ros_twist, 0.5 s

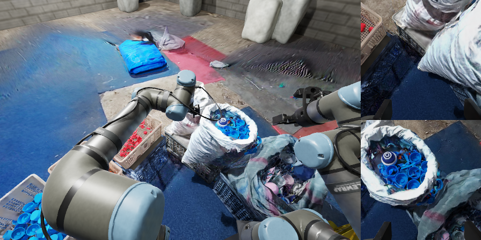R 374 -367 1099, 48 0 -88, 0 -100 0, 88. L 511 57 969, 27 -2 -96, 8 -100 5, 88. Camera -91 61 1606, 67 3 -74, 5 -100 1

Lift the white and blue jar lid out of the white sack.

right_twist: {linear: {x: 0.000, y: 0.000, z: 0.000}, angular: {x: 0.00, y: 0.00, z: 0.00}}
right_gripper: {position: 0.088}
left_twist: {linear: {x: 0.112, y: -0.247, z: -0.107}, angular: {x: -0.04, y: 0.20, z: 0.06}}
left_gripper: {position: 0.088}
